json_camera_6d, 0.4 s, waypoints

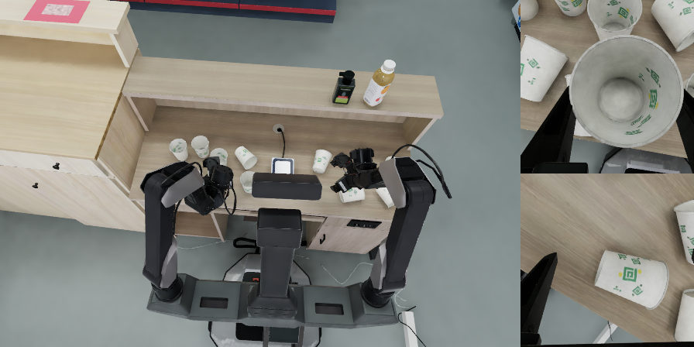R 319 20 1151, -13 1 99, 81 -58 11, 106. L -158 5 1123, -7 -38 92, 100 -8 4, 67. Camera 1158, 1 -46 -89
{"right": {"position": [0.319, 0.020, 1.151], "rotation": [-0.576, -0.815, -0.068, 0.807, -0.580, 0.111], "gripper": 0.106}, "left": {"position": [-0.158, 0.005, 1.123], "rotation": [-0.061, -0.920, -0.386, 0.996, -0.083, 0.042], "gripper": 0.067}}

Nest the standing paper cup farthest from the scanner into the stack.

{"right": {"position": [0.319, 0.020, 1.151], "rotation": [-0.576, -0.815, -0.068, 0.807, -0.580, 0.111], "gripper": 0.106}, "left": {"position": [-0.047, -0.010, 1.125], "rotation": [0.064, -0.918, -0.390, 0.997, 0.076, -0.014], "gripper": 0.056}}
